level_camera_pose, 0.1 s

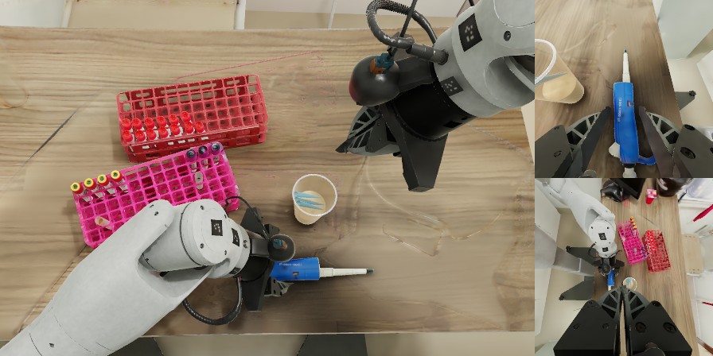R 108 484 238, -40 92 4, -3 -6 100, 0. L 74 818 187, 56 82 5, 3 4 -100, 50. Camera 846, 5 92 38, 100 -5 0
R527621310460592504497494600000 L518704297556582505503504400050

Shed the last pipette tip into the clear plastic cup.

R527621309 L517701297556583505503504400052
